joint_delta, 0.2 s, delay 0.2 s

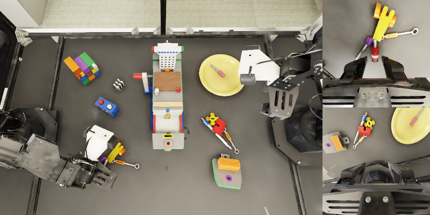R joints -17 -26 38 -1 79 -1, 66 -271 183, 0 1 -100, 96 -29 -1, 63. L joints -25 2 43 0 46 -91, -116 212 35, 0 0 -100, -40 -92 0, 39. Camera -119 9 684, 32 0 -95, -1 -100 -1

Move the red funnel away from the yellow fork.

R500500500500500500501 L501531513500454500499
